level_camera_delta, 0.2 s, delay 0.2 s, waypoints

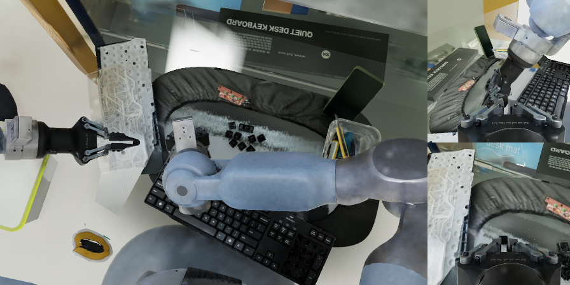R -63 1074 234, -7 86 50, 99 0 14, 13. L -163 946 175, 88 47 6, 7 0 -100, 9. Camera 1095, 0 98 18, 100 0 0

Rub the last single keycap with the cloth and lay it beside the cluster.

R499503499500499500500 L500500500500501500491
